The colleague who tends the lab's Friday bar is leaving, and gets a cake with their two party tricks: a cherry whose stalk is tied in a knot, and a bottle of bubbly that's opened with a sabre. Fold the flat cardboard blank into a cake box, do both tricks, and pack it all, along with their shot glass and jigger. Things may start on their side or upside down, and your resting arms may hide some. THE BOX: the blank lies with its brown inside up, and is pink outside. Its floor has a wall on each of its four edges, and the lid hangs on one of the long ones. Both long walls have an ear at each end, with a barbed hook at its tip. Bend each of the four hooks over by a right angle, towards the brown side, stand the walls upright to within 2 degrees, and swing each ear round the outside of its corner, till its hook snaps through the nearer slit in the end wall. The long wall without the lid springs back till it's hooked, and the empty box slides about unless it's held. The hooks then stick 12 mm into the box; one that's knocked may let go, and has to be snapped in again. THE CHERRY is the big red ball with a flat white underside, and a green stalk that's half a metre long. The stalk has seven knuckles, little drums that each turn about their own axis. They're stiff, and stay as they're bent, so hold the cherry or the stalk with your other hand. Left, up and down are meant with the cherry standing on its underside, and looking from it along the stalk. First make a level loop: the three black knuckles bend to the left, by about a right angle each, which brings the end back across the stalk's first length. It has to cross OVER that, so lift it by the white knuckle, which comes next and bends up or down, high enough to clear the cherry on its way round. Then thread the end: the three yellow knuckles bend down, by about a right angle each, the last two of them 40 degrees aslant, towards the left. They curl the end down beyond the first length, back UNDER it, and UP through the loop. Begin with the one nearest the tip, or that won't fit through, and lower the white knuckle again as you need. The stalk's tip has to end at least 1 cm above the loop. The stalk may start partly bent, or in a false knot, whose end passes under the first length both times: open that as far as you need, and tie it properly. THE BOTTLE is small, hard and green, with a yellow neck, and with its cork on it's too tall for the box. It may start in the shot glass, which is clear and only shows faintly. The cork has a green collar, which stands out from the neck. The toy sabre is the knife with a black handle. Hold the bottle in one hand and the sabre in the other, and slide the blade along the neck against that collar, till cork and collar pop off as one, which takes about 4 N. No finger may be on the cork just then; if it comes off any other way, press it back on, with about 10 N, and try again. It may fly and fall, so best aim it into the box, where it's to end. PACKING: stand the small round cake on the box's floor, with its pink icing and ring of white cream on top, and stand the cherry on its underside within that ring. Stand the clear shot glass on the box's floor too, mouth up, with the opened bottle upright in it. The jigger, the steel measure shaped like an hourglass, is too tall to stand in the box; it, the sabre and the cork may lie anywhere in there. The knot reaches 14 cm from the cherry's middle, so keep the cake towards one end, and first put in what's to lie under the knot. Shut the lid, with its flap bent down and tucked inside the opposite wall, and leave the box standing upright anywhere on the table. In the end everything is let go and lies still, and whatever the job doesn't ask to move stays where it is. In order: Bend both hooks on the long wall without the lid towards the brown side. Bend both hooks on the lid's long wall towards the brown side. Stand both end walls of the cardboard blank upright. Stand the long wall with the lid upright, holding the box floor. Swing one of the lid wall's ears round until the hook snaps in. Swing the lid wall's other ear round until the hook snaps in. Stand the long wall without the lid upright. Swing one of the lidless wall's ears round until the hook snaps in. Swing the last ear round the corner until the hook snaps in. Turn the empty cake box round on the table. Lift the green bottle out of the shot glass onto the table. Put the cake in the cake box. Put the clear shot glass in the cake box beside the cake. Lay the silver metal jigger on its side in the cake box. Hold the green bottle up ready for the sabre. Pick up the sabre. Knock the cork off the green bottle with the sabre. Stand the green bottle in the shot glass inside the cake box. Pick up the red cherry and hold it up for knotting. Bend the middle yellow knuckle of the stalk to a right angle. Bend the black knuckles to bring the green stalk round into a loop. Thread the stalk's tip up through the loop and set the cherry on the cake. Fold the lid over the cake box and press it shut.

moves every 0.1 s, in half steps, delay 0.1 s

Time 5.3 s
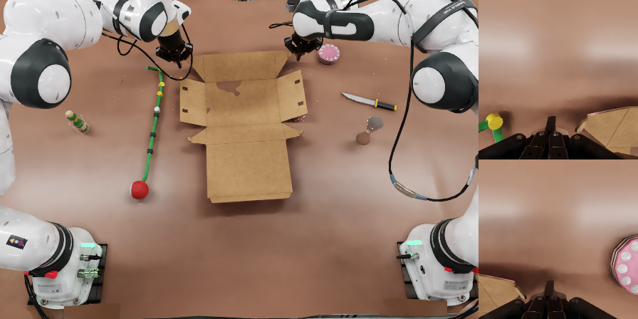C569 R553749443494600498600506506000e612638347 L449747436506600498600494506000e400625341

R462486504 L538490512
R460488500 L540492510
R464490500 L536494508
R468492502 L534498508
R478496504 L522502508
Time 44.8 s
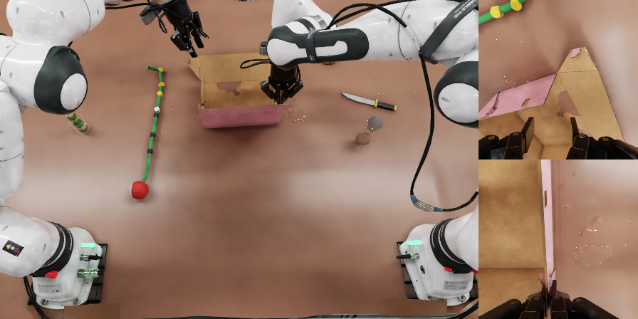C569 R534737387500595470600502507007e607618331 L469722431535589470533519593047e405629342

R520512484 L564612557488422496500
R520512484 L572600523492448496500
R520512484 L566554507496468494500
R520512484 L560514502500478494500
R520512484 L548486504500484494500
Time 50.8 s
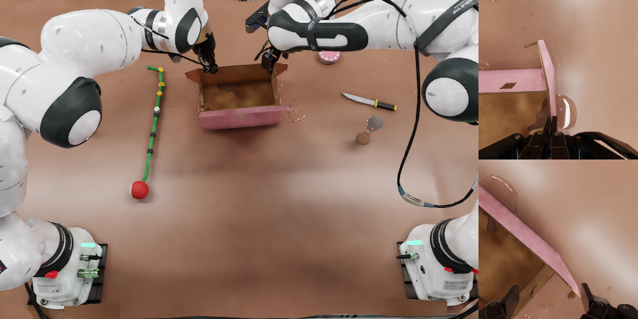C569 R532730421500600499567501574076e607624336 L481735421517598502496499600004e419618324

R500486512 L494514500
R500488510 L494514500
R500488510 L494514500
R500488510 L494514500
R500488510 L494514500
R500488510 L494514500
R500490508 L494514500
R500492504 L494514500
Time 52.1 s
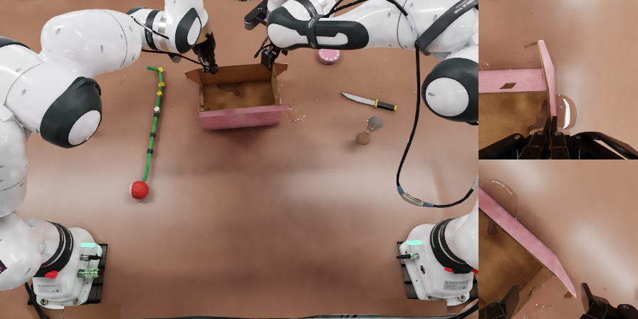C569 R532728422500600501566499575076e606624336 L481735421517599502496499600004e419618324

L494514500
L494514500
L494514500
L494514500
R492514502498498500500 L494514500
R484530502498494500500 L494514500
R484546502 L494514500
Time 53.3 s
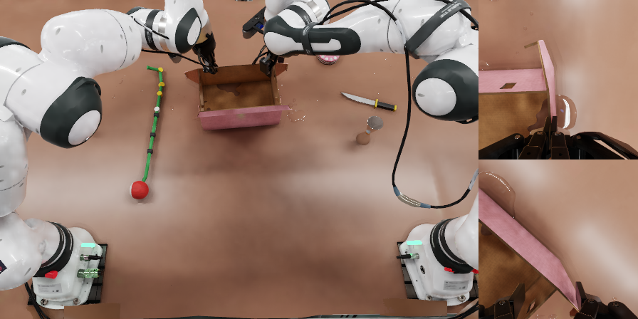C569 R531737422501600498567501574064e605629339 L481735421517599502496499600004e419618324

R502496492504562500484 L494514500
R500496488504564500492 L494514500
R496494486502568502484 L494514500
R494492484502570502491 L494514500
R496492482502576502482 L494514500
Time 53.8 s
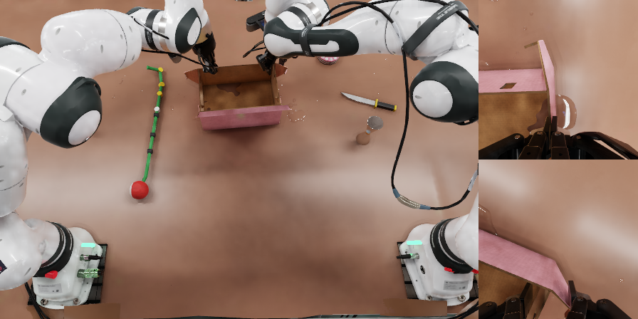C569 R531738423502600499589499546043e604629338 L481735421517599502496499600004e419618324

R494490482502580504489 L494514500
R494490482502560504490 L494514500
R494490482502538504500 L494514500
R496490482500520504486 L494514500
R496490482500514504486 L494514500
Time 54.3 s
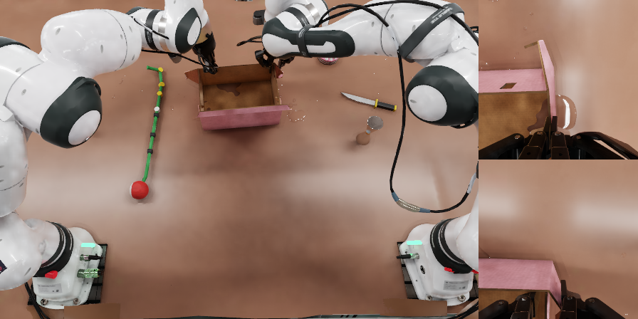C569 R531738423502600499599498514028e602629337 L481735421517599502496499600004e419618324

R496490484500510504473 L494514500
R496488484500510504485 L494514500
R494488484502510504487 L496514500
R500490486502508502494 L494514500
R500490486502508502494 L496496500498498504526
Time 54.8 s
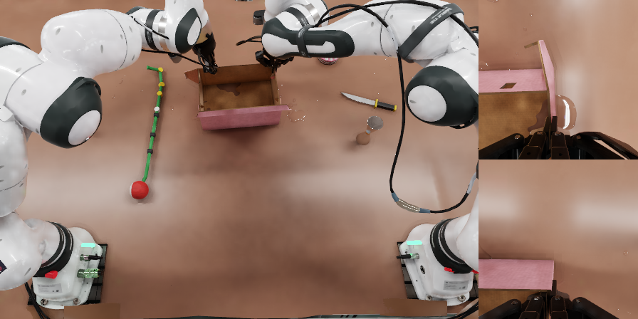C569 R530738422502600499599499512006e602629337 L481735421517599502496498600004e419618324

R500488486502508502494 L496480500498498504526
R500498486502508504494 L496452498498498502526
R502508486502508504494 L504424500500498500513
R502508488502508502494 L504424496502522500505
R502508488502508502494 L500436494502548502505
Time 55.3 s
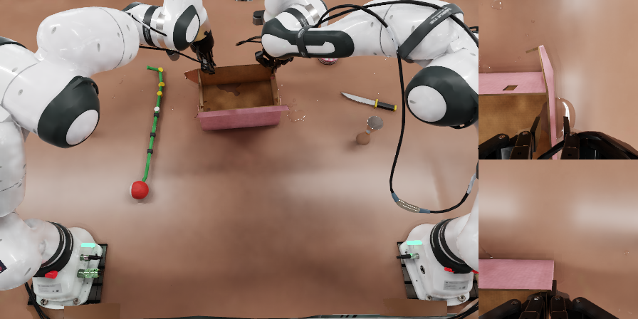C569 R530738422501600499599499512006e602629337 L479732422515599502496499600030e418617324

R502508488502508502494 L496458492502568502509
R502508488502508502494 L494474494502578502500
R502508488502508502494 L494480496504582500508
R502508488500508502494 L496480498504584500500
R502508486500508502494 L496478496504584500508
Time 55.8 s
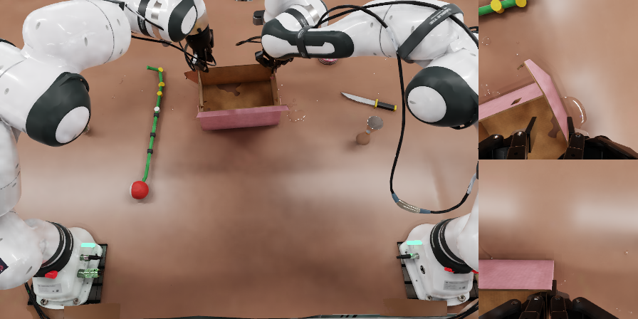C569 R530738422501600500599499511006e602629337 L475727420510599499541497591043e416615323

R502508486500508502494 L496474496502584500500
R502508486500506502494 L496472496502584500508
R502508486500506502494 L496472496502584500500
R502508486500506502494 L496472496502584500508
R502508486500506502494 L496472496502584500500
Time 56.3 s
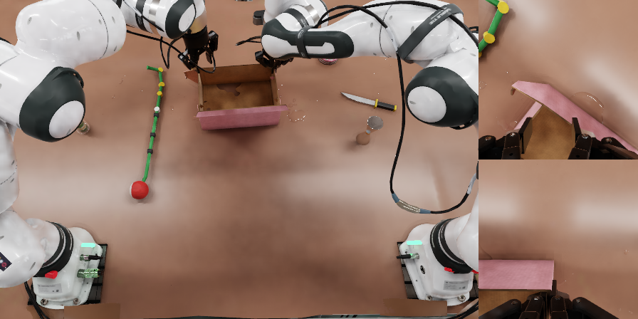C569 R530738422501600500599499511006e602629337 L472727419505600496581498559051e413614324

R502508486500506502494 L496472496502586500508
R502508486500506502494 L496472496502586498500
R502508486500506502494 L494472496502592500509
R502508486500506502494 L490472494504600500505
R502508486500506502494 L488474492504606500511
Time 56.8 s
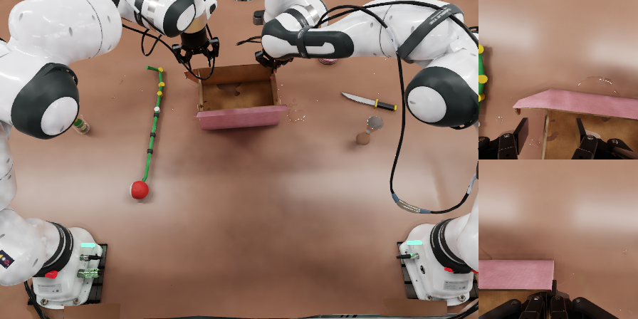C569 R530738422501600500599499511006e602629337 L469726418501600496599500513062e411613325

R502508486500506502494 L486476490504608500506
R502508486500506502494 L484480486502600500510
R502508486500506502494 L486482488504590500500
R502508486500506502494 L490486490504570498506
R502508486500506502494 L496490492504556498500
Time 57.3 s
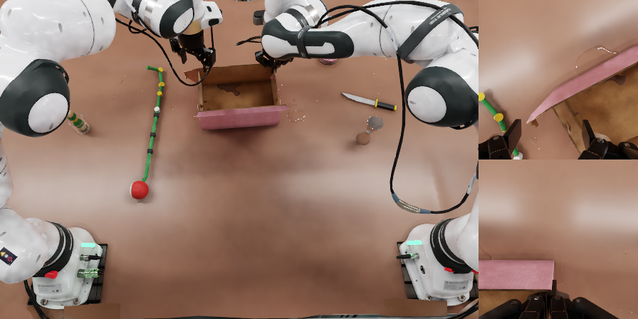C569 R530738422501600500599499511006e602629337 L466725417496600499588503453075e409612325

R502508486500506502494 L500502494502538496500
R502508486500506502494 L502514496502526496500
R502508486500506502494 L504510498502516494500
R502508486500506502494 L506502502502510494500
R502508486500506502494 L508494504502508494500
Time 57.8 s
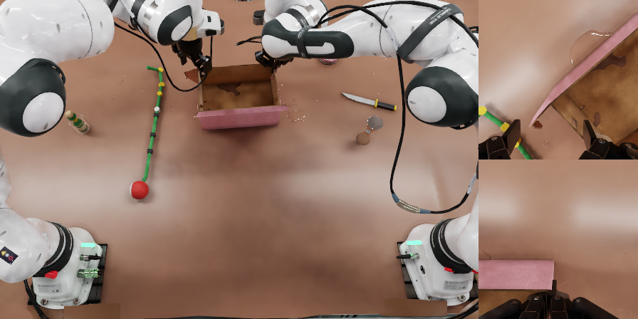C569 R530738422501600500599499511006e602629337 L464728415495600500578504437076e408611324

R502508486500506502494 L510488506502506494500
R502508486500506502494 L510488506502506494500
R502508486500506502494 L510488506502506494500
R502508486500506502494 L510488506502506494500
R502508486500506502494 L510488506502506494500
R502508486500506502494 L510488506500506496500
R502508486500506502494 L506488504
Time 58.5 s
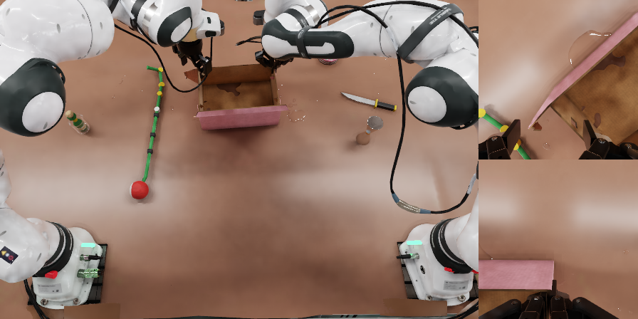C569 R530738422501600500599499511006e602629337 L465728416495600501577504436076e408611325

R502508486500506502494 L504490502
R502508486 L504490502
R502508486 L504490502
R502508486 L504490502
R502508486 L504490504
R502508486 L502490504
R502508486 L502492502
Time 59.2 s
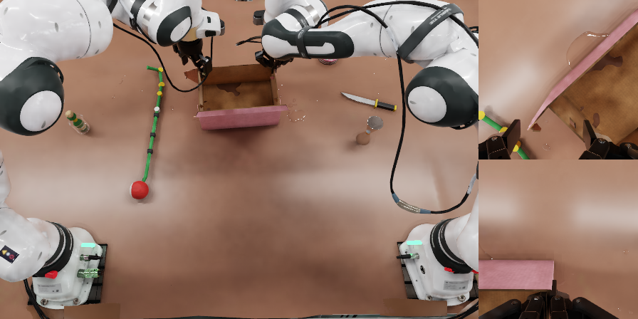C569 R530738422501600500599499511006e602629337 L465728416496600501576503435076e407611325

R502508486 L502494502
R502508486 L502496502
R502508486 L502496502
R502508486 L502496502
R502508486 L502496502
R502508486 L502496502
R502508486
R502508486
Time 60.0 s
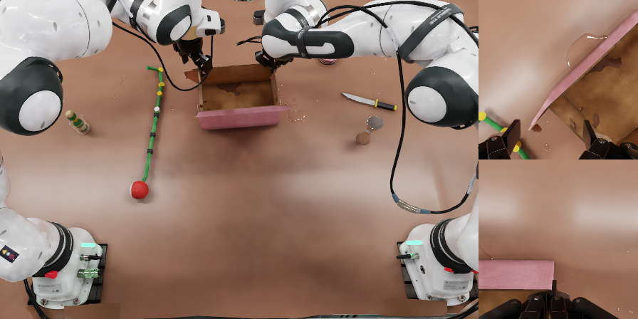C569 R530738422501600500599499511006e602629337 L465727416497600501576503435076e407611325

R502508486
R502508486
R502508486
R502508486
R502508486 L500518504
R502508486 L502534510
R502508486 L502552510
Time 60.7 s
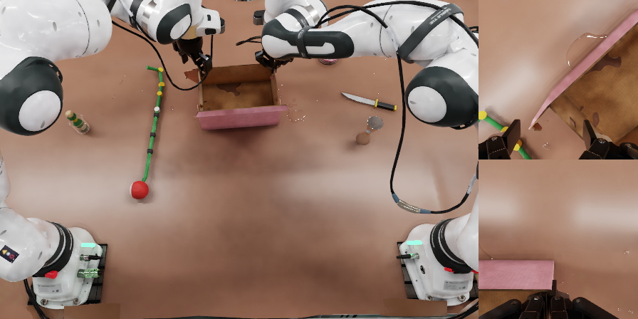C569 R530738422501600500599499510006e602629337 L465727416496600501576503435076e407611325

R502508486 L502564510
R502508486 L502554502502492498488
R502508486 L502538494504484498488
R502508486 L502520492504464498480
R502508486 L502510492506448498491
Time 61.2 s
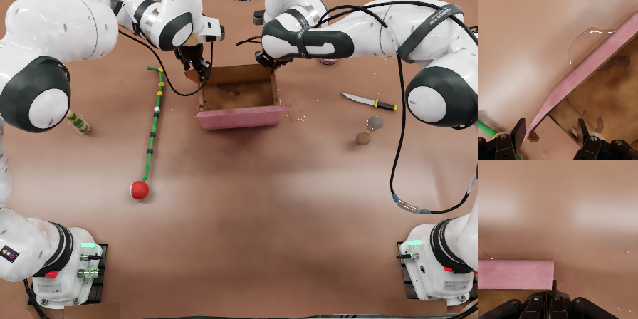C569 R530738422501600500599499510006e602629337 L464734416496600499578503437065e408613327

R502508486 L502506494506438498484
R502508486 L504506494506434498492
R502508486 L504506490504432498483
R502508486 L508506488504430496491
R502508486 L510506486504422496480
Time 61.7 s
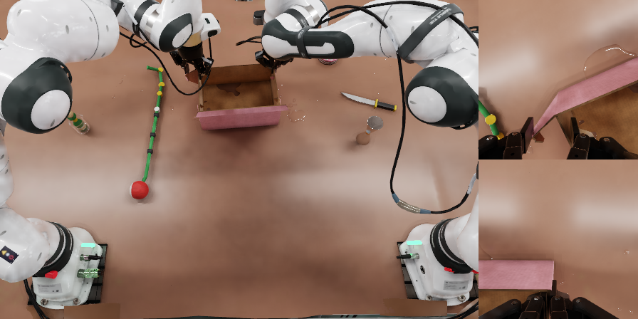C569 R530738422501600500599499510006e602629337 L464735416495600500596504471040e409614327

R504508486 L510506486504416496489
R504508486 L508506486504438496490
R504508486 L506506488502460496500
R504508486 L504506488502478496486
R504508486 L506506490502484496486
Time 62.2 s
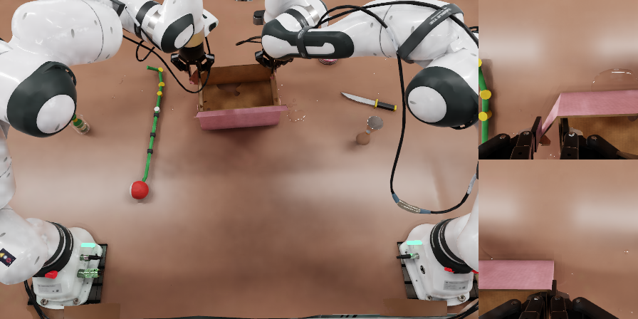C569 R530738422501600500599499510006e602628337 L465735416495600500600505502028e411614326

R504508486 L506504490502488496472
R508508488 L498506492500490498485
R510508488 L498506492500490498486
R512508490 L494506492500490498494
R512508490 L494506492500490498494
